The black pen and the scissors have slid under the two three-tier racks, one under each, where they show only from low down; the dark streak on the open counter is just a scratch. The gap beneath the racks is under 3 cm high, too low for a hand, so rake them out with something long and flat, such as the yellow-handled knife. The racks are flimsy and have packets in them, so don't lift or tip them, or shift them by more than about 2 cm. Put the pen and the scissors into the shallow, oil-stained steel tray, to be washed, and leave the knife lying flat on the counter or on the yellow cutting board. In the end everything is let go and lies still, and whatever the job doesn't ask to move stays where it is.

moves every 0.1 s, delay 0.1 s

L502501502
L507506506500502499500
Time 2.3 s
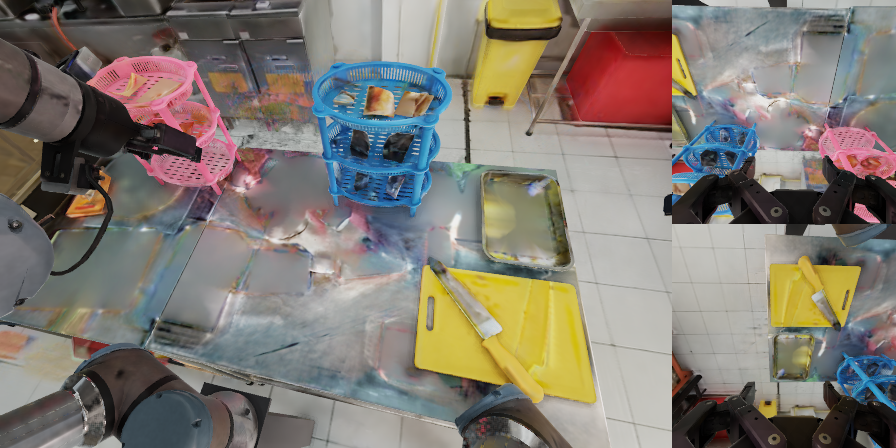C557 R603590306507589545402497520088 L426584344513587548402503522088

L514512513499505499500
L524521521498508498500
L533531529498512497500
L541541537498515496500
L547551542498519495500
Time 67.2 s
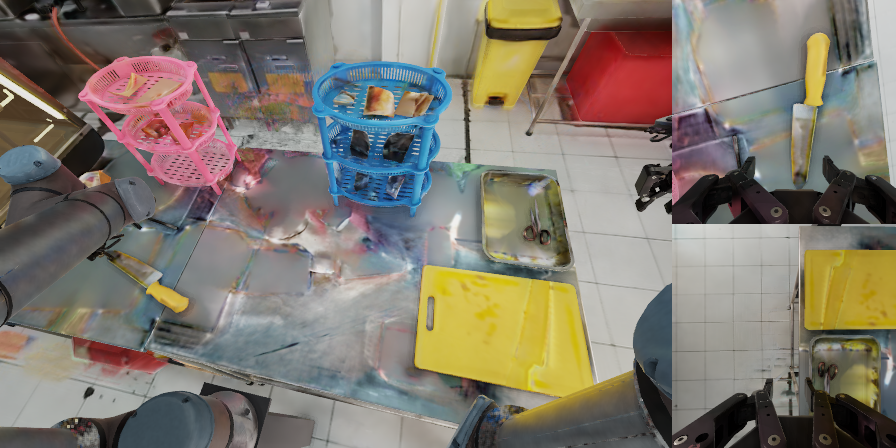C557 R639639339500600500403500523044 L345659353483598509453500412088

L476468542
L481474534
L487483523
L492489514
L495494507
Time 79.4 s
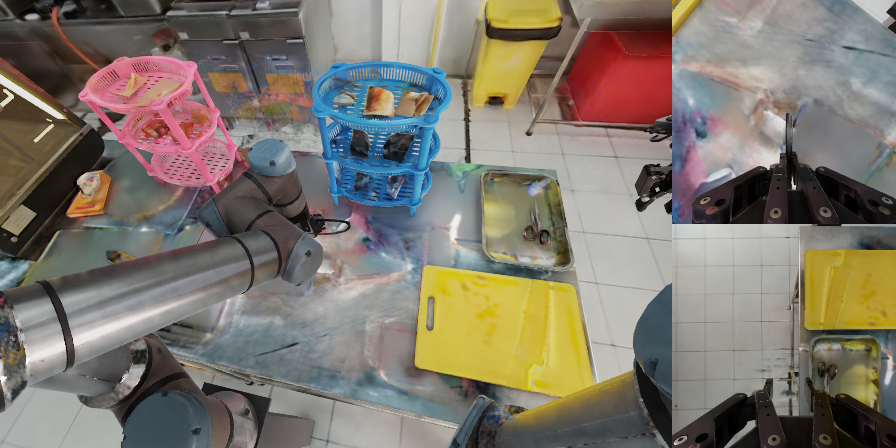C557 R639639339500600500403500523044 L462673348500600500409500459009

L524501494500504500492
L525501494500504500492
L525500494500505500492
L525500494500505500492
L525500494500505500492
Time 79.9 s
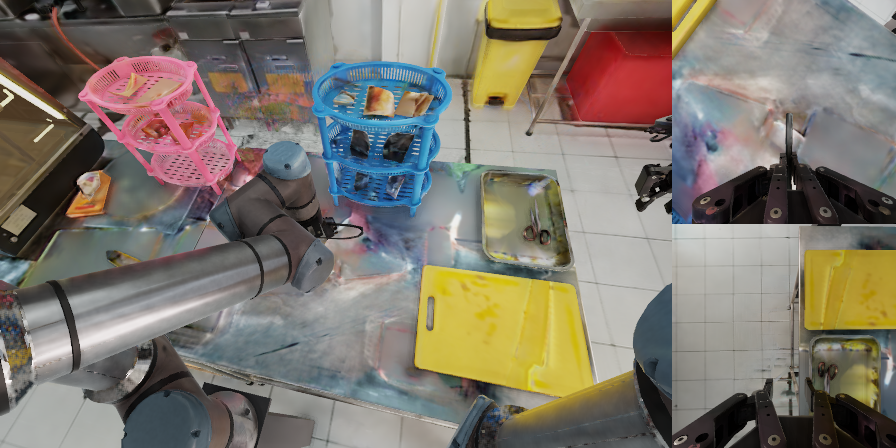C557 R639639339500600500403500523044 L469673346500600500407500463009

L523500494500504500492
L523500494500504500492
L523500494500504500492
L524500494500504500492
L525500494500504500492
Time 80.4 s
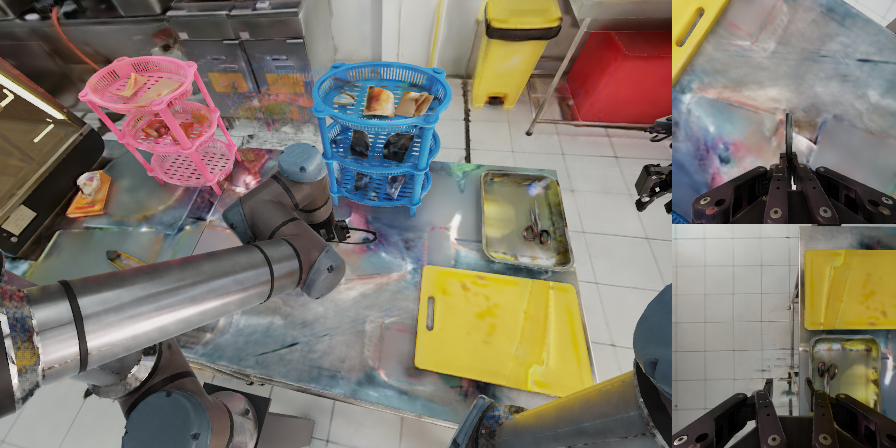C557 R639639339500600500403500523044 L475673344500600500405500468009

L525500494500504500492
L525500494500505500492
L525500494500505500492
L523500494500504500492
L523499495500504500492
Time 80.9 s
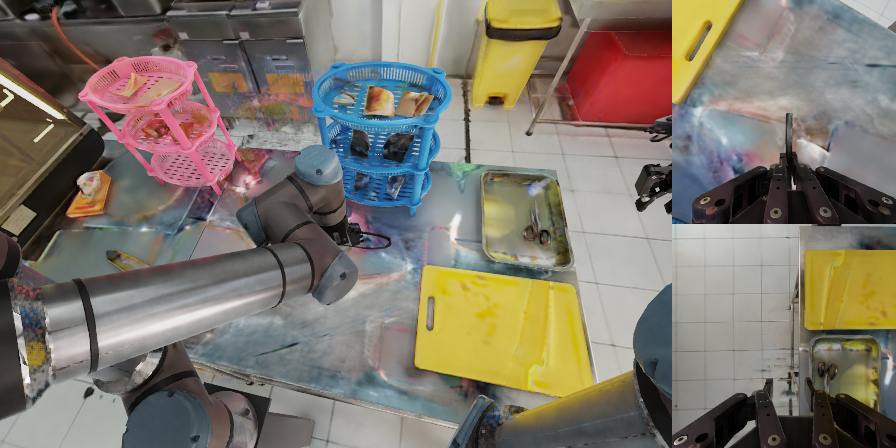C557 R639639339500600500403500523044 L483673342500600500404500472009

L523498495500504500492
L524497496500504500492
L525496496500505500492
L525495496500505500492
L525495496500505500492
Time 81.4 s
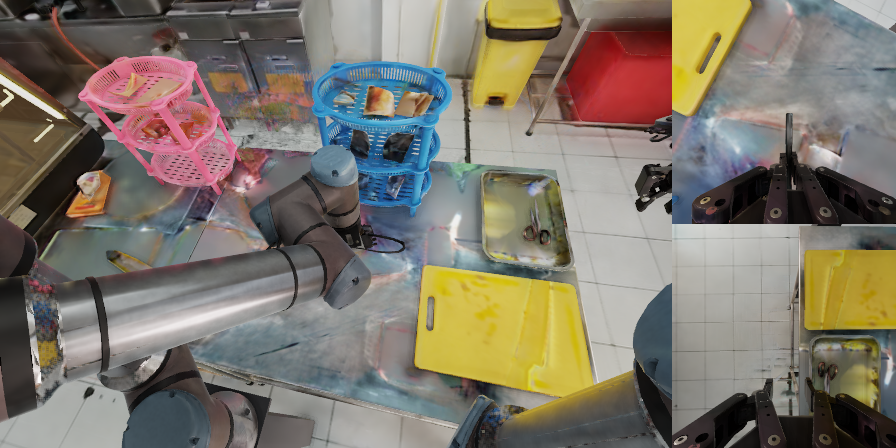C557 R639639339500600500403500523044 L489672340500600500403500476009

L525495496500505500492
L523496496500504500492
L523495497500504500492
L523494498500504500492
L523492499500504500492
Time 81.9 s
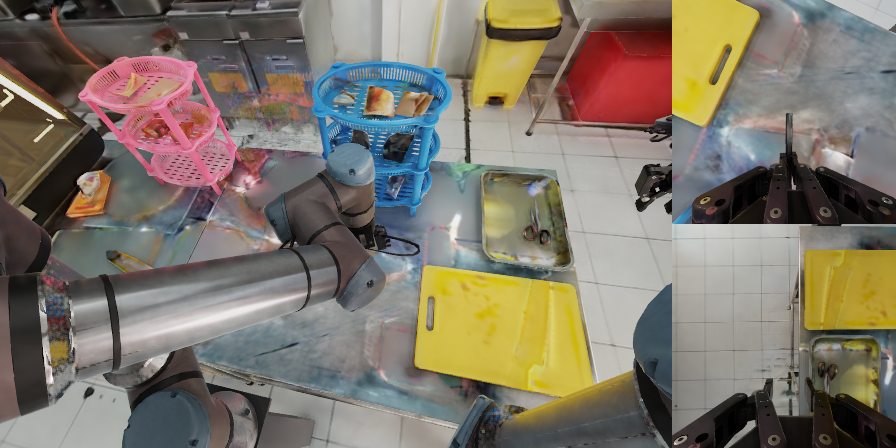C557 R639639339500600500403500523044 L496671339500600500402500481009

L524492499500505500492
L524491499500505500492
L524491499500505500492
L524491499500505501492
L522491499500504501492
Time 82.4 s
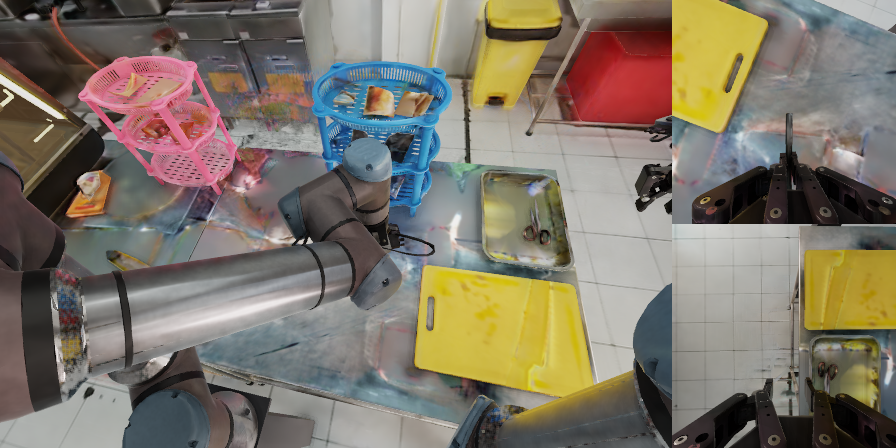C557 R639639339500600500403500523044 L503668338500600500401500485009

L537482501500507501492
L551472502500510500492
L565462504500513500492
L573456505500515500492
L578452505499516500492
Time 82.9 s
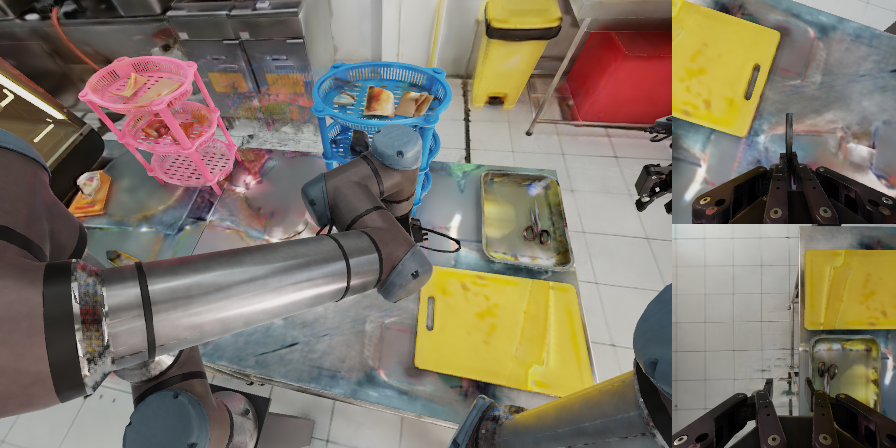C557 R639639339500600500403500523044 L515662339500600500400500494009

L561463504499512500492
L562462503500512500492
L564461504500513500492
L570457504500514500492
L569458504500514500492
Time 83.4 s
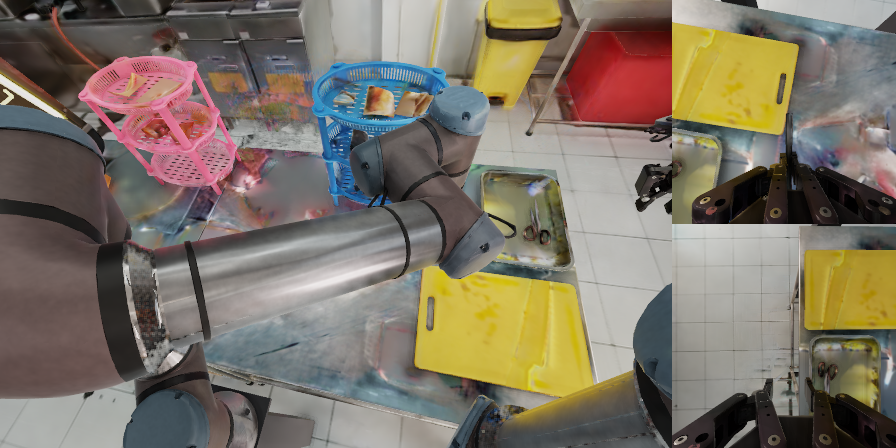C557 R639639339500600500403500523044 L536649340500600500400500508009

L565460504500513500492
L554467503500511500492
L545473503500509500492
L531482502500506500492
L520489501500504500492
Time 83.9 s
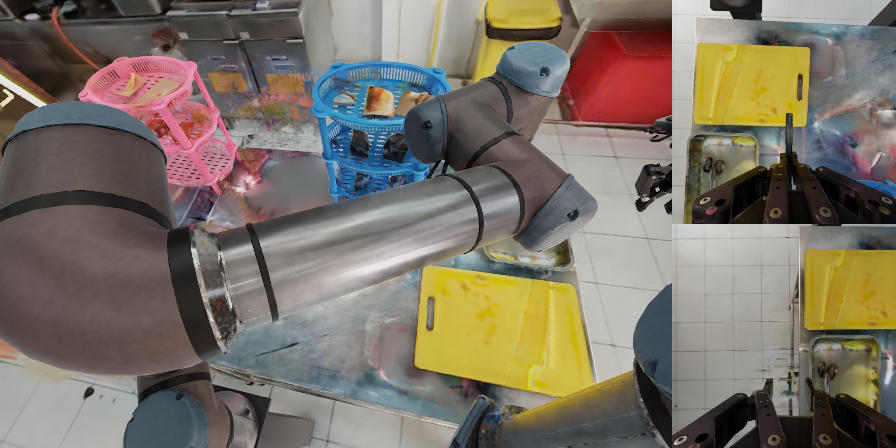C557 R639639339500600500403500523044 L554638340500600500402500520009

L511494501
L506498500
L503500500
hold
hold
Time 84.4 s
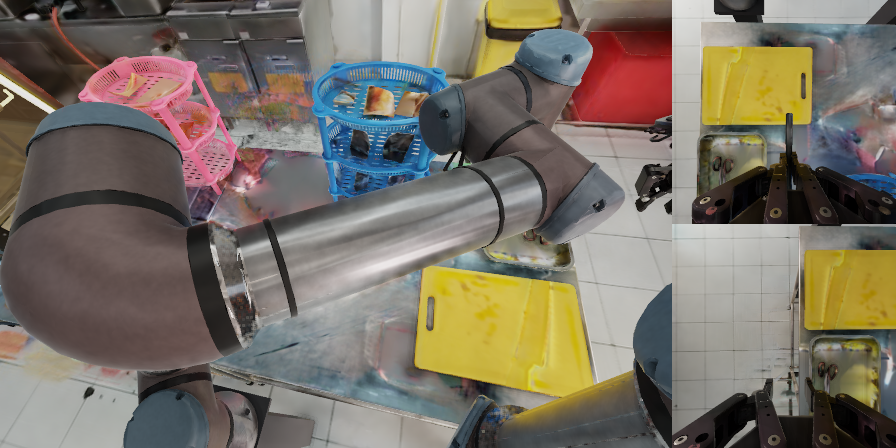C557 R639639339500600500403500523044 L557635341500600500403500523009

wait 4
L505503504
L521514513
L542530526
L564552541
L580574554
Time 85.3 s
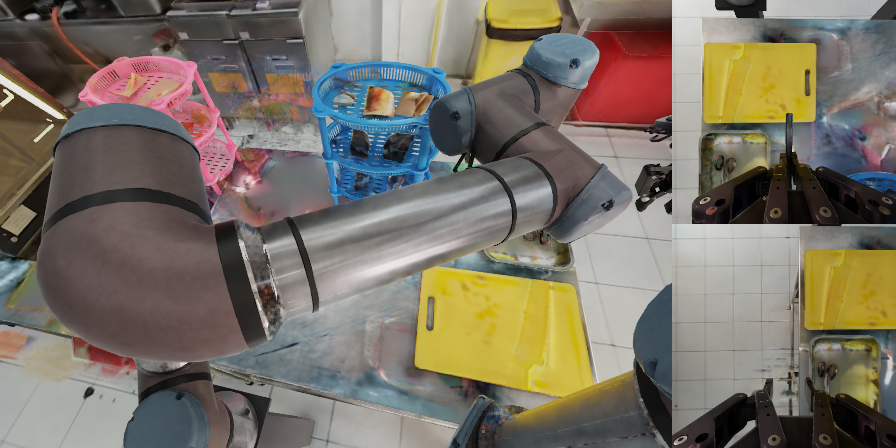C557 R639639339500600500403500523044 L562639343500600500403500523009

L565564545
L568580549
L566591550
L564602551
L548582540
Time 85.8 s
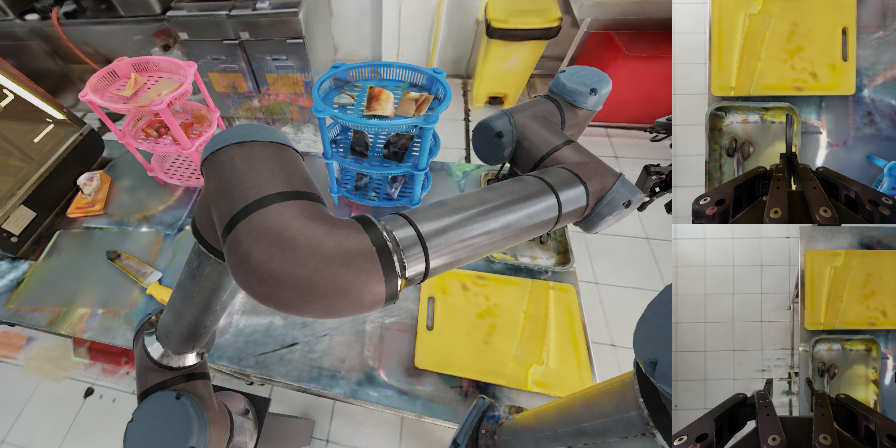C557 R639639339500600500403500523044 L584661357500600500403500523009

L539577535
L527559526
L517541518
L510526512
L505514507
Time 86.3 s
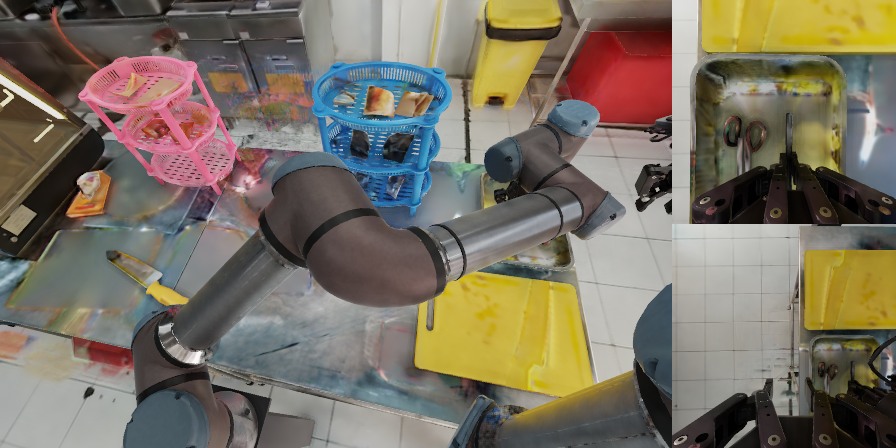C557 R639639339500600500403500523044 L596682366500600500403500523009

L502507504
L501503503
L500501502
hold
hold
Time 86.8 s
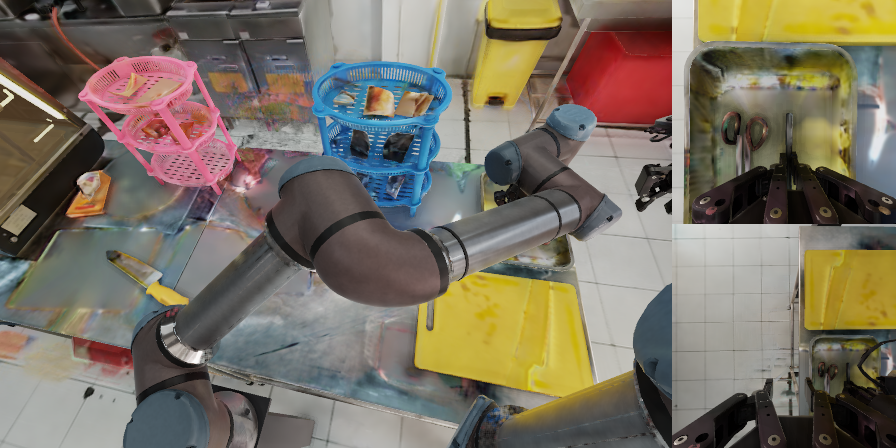C557 R639639339500600500403500523044 L597685367500600500403500523009

hold
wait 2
L500499500500500500535
L500499499500500500535
L500499499500500500535
L500499499500500500535
